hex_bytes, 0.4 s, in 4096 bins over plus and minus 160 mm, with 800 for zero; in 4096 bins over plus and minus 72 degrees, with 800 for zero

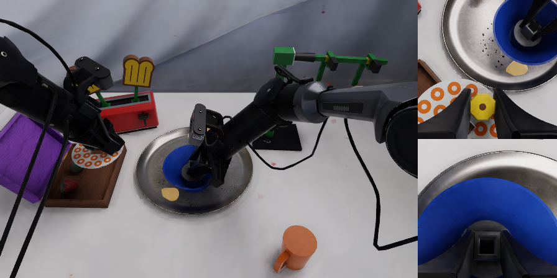R -36 443 392, -65 75 5, 3 -4 100, 22. L -177 343 367, 35 86 36, 72 0 -69, 19. Camera 497, -1 68 73, 100 1 0

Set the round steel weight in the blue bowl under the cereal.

7FE7F07E37FA805809931800800800800800800FFF
